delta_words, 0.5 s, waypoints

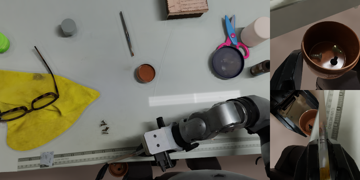R 72 668 -56, -66 66 -35, -30 20 93, 9. L 17 752 -108, 41 47 78, 89 0 -46, 48. Camera 698, 8 99 14, 100 -9 0

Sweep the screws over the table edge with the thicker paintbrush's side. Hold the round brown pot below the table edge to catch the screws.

R left 27 up 7 away 96 tipnear 1 cw 11 tipleft 1 close 9 L right 0 close 8
